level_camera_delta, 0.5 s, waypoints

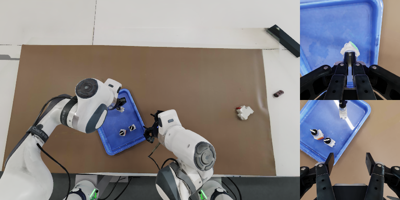R 8 662 -2, -40 88 26, 52 -1 85, 62. L -162 755 77, 7 100 -7, 94 -4 33, 7. Camera 870, 2 99 15, 100 -2 0

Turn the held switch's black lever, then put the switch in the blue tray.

R501498498499499501501 L498521501507502507493
